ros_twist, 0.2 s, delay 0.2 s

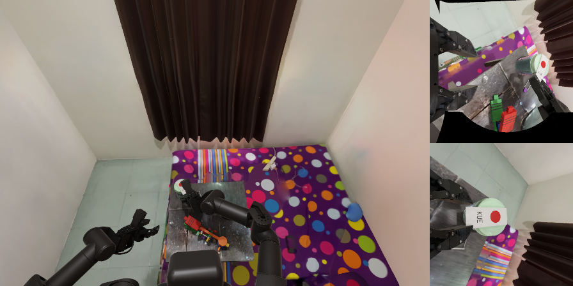R 589 97 120, 59 35 -72, 51 -86 1, 43. L 387 255 153, 55 -33 -77, -50 -87 1, 60. Camera -40 -46 1335, 65 -2 -76, 0 -100 2

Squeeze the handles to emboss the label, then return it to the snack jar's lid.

right_twist: {linear: {x: -0.036, y: -0.029, z: 0.106}, angular: {x: -0.02, y: 0.03, z: 0.04}}
right_gripper: {position: 0.000}
left_twist: {linear: {x: 0.015, y: -0.104, z: -0.003}, angular: {x: 0.26, y: 0.08, z: -0.81}}
left_gripper: {position: 0.059}
